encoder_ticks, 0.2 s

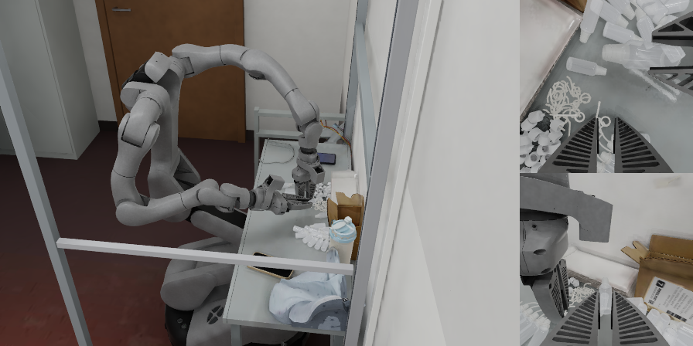R joints -106 -11 -3 -134 -1 -40 25, 534 -80 100, 81 47 -37, 51 -86 2, 17. L joints -19 -3 134 -59 -110 61 -16, 524 17 28, 0 -1 -100, -83 -56 1, 24. Camera 518 -1548 1231, -9 82 -56, 99 11 0
838,1920,2017,521,2036,1590,2337,17,1833,2011,3568,1378,799,2739,1862,24

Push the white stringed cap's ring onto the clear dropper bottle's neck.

838,1920,2017,521,2036,1590,2337,4,1834,2003,3589,1380,786,2725,1861,24
